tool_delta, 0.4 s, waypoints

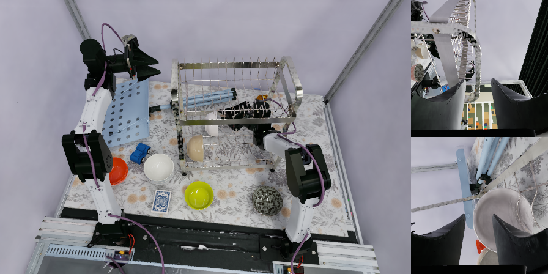R 95 815 612, -59 32 74, 27 94 -19, 43. L -150 542 597, 98 -3 18, -3 -100 2, 38. Camera 954, 2 85 52, 100 -2 0

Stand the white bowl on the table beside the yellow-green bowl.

R492484519507500502501 L495504500500499502501
